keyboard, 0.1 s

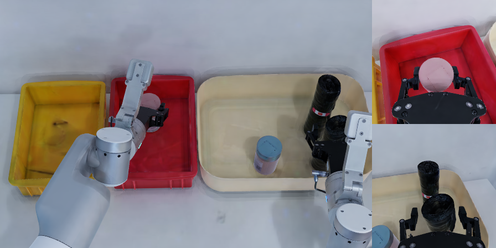R 283 900 550, 13 34 93, 99 0 -14, 69. L -79 960 654, 18 58 80, 97 1 -22, 50. Camera 1039, 0 84 54, 100 0 0

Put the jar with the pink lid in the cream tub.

R> a1 r2 s5 L> d8 r11 s3 e1 l1 x43
